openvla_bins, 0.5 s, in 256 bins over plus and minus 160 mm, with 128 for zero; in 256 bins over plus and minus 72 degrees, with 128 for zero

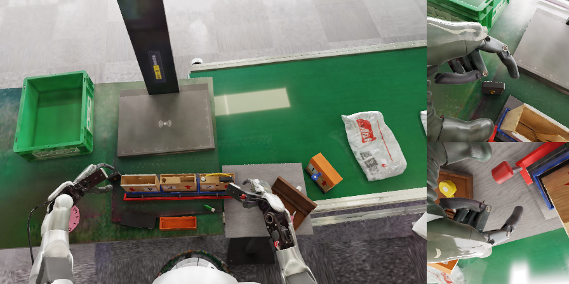R 129 220 1269, -41 48 77, 0 -85 53, 68, tips 23 102 125, 22 181 122, 2 108 56, -15 114 66, -36 110 60. L -409 146 1216, 73 29 62, 1 90 -43, 58, tips 21 -105 128, 23 -175 127, 2 -109 60, -15 -115 69, -37 -114 64. Camera 1300, -1 -43 -90

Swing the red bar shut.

128 134 130 128 128 128 205 128 128 128 128 128 128 128 128 128 128 128 128 128 128 128 128 128 128 128 128 128 172 128 128 128 128 128 128 128 128 128 128 128 128 128 128 128
